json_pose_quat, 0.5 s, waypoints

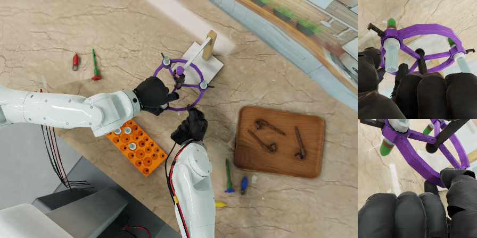R 509 -57 104, 71 71 -2, -3 6 100, 12, tips -22 -120 185, -6 -144 193, -24 -119 109, -11 -114 98, 0 -120 88. L 464 12 149, -5 -26 -96, 100 0 -5, 31, tips -44 132 201, -34 165 195, -32 128 106, -16 126 95, -5 130 83. Camera 352 -123 1292, 9 6 -99, 61 -79 0
{"right": {"position": [0.509, -0.057, 0.104], "rotation": [0.288, 0.251, 0.668, 0.639], "gripper": 0.012, "thumb": [-0.022, -0.120, 0.185], "index": [-0.006, -0.144, 0.193], "middle": [-0.024, -0.119, 0.109], "ring": [-0.011, -0.114, 0.098], "little": [0.000, -0.120, 0.088]}, "left": {"position": [0.464, 0.012, 0.149], "rotation": [0.076, 0.699, 0.702, -0.109], "gripper": 0.031, "thumb": [-0.044, 0.132, 0.201], "index": [-0.034, 0.165, 0.195], "middle": [-0.032, 0.128, 0.106], "ring": [-0.016, 0.126, 0.095], "little": [-0.005, 0.130, 0.083]}}

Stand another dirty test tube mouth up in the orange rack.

{"right": {"rotation": [0.288, 0.251, 0.667, 0.639], "gripper": 0.000, "thumb": [-0.022, -0.121, 0.185], "index": [-0.006, -0.145, 0.193]}, "left": {"position": [0.463, 0.009, 0.141], "rotation": [0.076, 0.700, 0.702, -0.108], "gripper": 0.033}}
